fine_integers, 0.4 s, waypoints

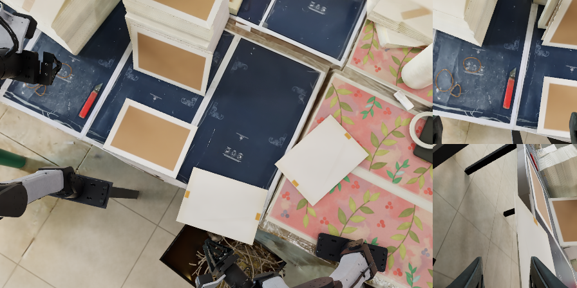R -77 -11 11, 54 81 -25, 49 -6 87, 36. L 269 462 312, 46 0 -89, -1 -100 0, 98. Camera 50 -6 1062, 16 4 -99, 22 -97 0
-7658,-1052,1090,12128,20947,18785,3620,26856,46174,31215,30526,-99,7375,9790

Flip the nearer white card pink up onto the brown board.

-3296,-1894,942,10850,20639,18468,3614,26884,46190,31200,30517,-85,7385,9811
